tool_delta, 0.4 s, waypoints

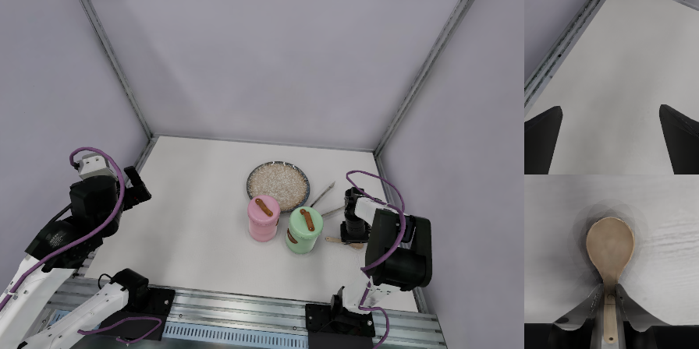R 331 817 341, 35 93 -9, -20 -2 -98, 11. L -375 537 372, -33 32 89, 92 -7 37, 89. Camera 834, 1 78 62, 100 -2 0

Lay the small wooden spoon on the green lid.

R550493380517506460489 L500500500500500500500
